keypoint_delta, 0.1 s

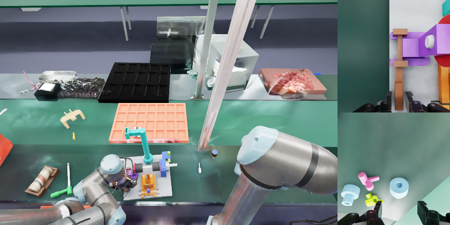R 570 909 519, 67 71 21, -30 0 95, 61. L -221 948 345, 1 100 6, 100 -1 9, 26. Camera 974, 0 73 68, 100 0 0

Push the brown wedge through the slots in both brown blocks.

R500500500499500504502500496 L502499488495500494504500495
